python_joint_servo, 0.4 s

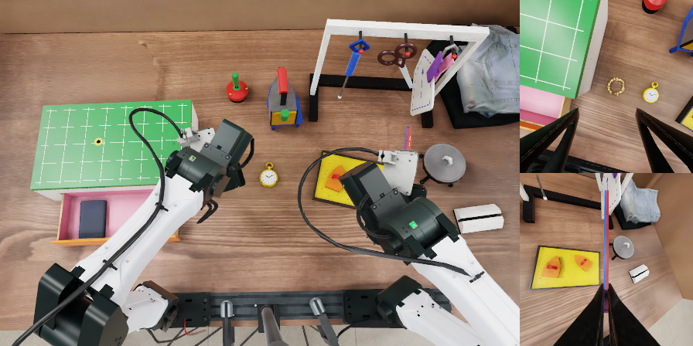R joints 33 58 50 -64 42 34, 224 -242 202, 55 -45 -70, -27 -89 37, 5. L joints -32 83 62 -56 -15 -46, 273 133 143, 33 10 -94, 28 -96 0, 75. Camera 25 35 903, 32 0 -95, -2 -100 0
right.servo_j([0.575, 1.020, 0.879, -1.121, 0.739, 0.591])
right.gripper.move(0.005)
left.servo_j([-0.567, 1.451, 1.086, -0.970, -0.266, -0.802])
left.gripper.move(0.075)

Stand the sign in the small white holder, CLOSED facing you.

right.servo_j([0.352, 0.973, 0.890, -1.146, 0.624, 0.632])
right.gripper.move(0.000)
left.servo_j([-0.604, 1.638, 1.092, -0.812, -0.304, -0.925])
